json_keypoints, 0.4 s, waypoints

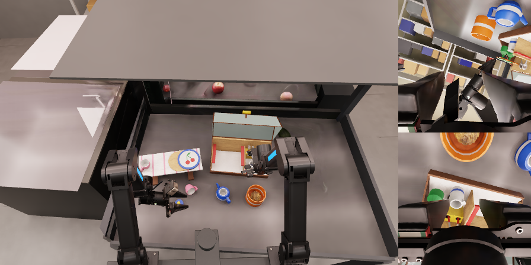R 405 -240 160, 31 4 -95, -15 99 0, 51. L 248 105 221, 0 -93 -37, 94 13 -31, 51. Camera -84 30 1219, 57 0 -82, -3 -100 -2
{"right": {"points": [368.0, -244.6, 273.6, 410.3, -274.7, 159.7, 399.6, -204.4, 159.4]}, "left": {"points": [247.8, 216.7, 265.8, 281.6, 109.9, 210.1, 215.1, 100.7, 232.4]}}

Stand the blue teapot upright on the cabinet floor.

{"right": {"points": [315.5, -156.8, 227.7, 379.6, -175.0, 115.2, 317.5, -91.9, 114.3]}, "left": {"points": [248.0, 216.8, 265.6, 281.7, 110.0, 210.0, 215.1, 100.8, 232.4]}}
